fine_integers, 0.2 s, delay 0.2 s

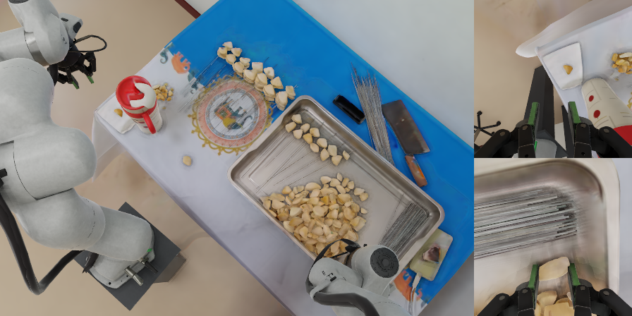R 363 -263 12, -1 1 -100, -98 22 1, 39. L 269 690 197, -8 -16 -98, 89 -46 0, 41. Camera 133 -17 1363, 20 17 -97, 64 -77 0
36329,-26280,1173,19623,-24506,-200,3921,26851,69021,19663,26010,15757,-2318,4070

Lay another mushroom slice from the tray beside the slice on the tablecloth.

36401,-26314,1306,19651,-24485,-186,4465,26848,69016,19661,26012,15755,-2323,4083
